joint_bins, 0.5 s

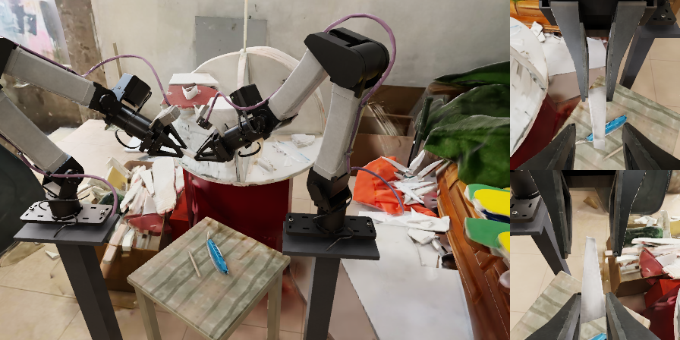R joints 49 83 30 16 -35 -22, 161 15 706, 1 87 -49, 100 -2 -1, 17. L joints -33 66 28 -13 45 40, 160 67 719, 0 -84 -55, -100 -1 1, 35. Camera -647 -187 1158, 85 6 -52, 7 -100 0

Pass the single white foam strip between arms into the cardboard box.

128 128 128 128 128 128 0 128 129 129 127 128 129 0
